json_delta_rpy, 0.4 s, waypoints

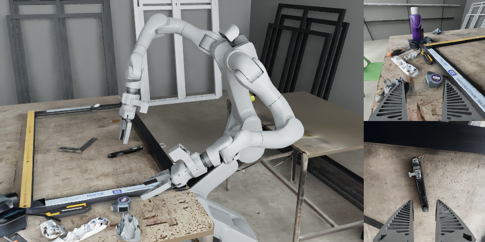R 363 -102 88, 23 11 -97, -24 97 5, 57. L 303 456 113, 86 -15 -48, -17 -98 -1, 93. Base. Camera 398 1692 832, -17 -92 -34, -98 18 0

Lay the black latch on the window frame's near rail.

{"right": {"position": {"x": -5.7, "y": -9.8, "z": -8.4}, "rotation": {"roll": -2.5, "pitch": -1.7, "yaw": 9.4}, "grip": 0.49}, "left": {"position": {"x": -106.7, "y": 66.6, "z": 79.4}, "rotation": {"roll": -0.3, "pitch": -0.6, "yaw": 17.8}, "grip": 0.79}}
